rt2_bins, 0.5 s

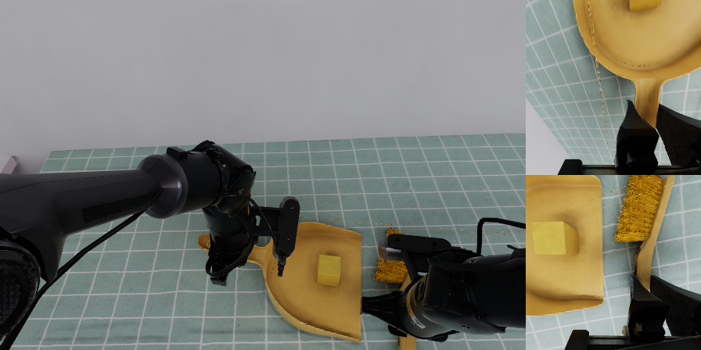R 236 -142 17, 24 -8 -97, -19 -98 3, 23. L 337 103 47, 16 0 -99, -96 22 -16, 27. Camera 21 49 567, 68 2 -73, -1 -100 -3

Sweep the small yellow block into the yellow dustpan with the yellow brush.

0 128 128 128 128 128 128 255 128 128 128 128 128 128 255
